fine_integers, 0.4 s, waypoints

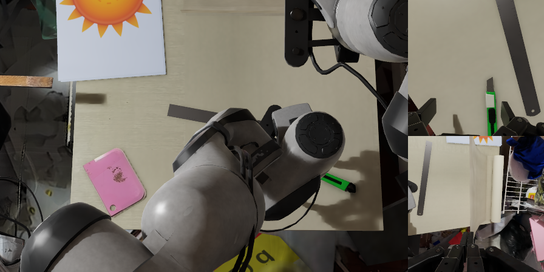R 304 -192 437, 37 -21 -91, 80 -42 42, 3. L 170 -98 48, 0 -2 -100, 52 -85 2, 88. Camera 55 153 1309, 20 -11 -97, -47 -88 0
30412,-19207,43720,23556,14197,2986,339,17047,-9777,4754,30032,8443,-24,8782

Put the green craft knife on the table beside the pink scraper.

30572,-18967,43774,23605,14192,3127,5,14976,-14817,4001,29903,9778,-54,8840
